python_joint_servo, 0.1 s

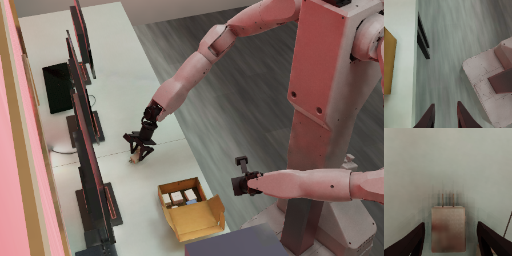R joints -7 -52 31 68 -57 -30 -1, 541 -538 27, 49 -2 -87, 0 -100 2, 57. L joints 39 36 -80 -92 9 12 53, 387 -53 132, -28 -60 -75, -91 41 1, 23. Torso joints -144. Base. Head -44 60. Camera 1360 851 1548, -48 -59 -65, -78 63 0
right.servo_j([-0.116, -0.908, 0.547, 1.188, -1.001, -0.518, -0.010])
right.gripper.move(0.057)
left.servo_j([0.687, 0.626, -1.398, -1.611, 0.149, 0.213, 0.917])
left.gripper.move(0.023)
torso.move(-0.144)
base.move(0.000, 0.000, 0.000)
head.move(-0.765, 1.040)

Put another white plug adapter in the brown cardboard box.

right.servo_j([-0.132, -0.895, 0.555, 1.163, -0.991, -0.514, -0.003])
left.gripper.move(0.024)
